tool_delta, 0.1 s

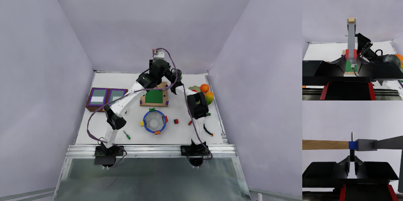R 88 675 730, -69 -20 70, 0 -96 -27, 16. L 43 601 589, 4 28 96, 100 0 -4, 34. Camera 973, 1 87 50, 100 -2 0

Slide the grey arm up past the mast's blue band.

R500502501500500500518 L494502503500501500490
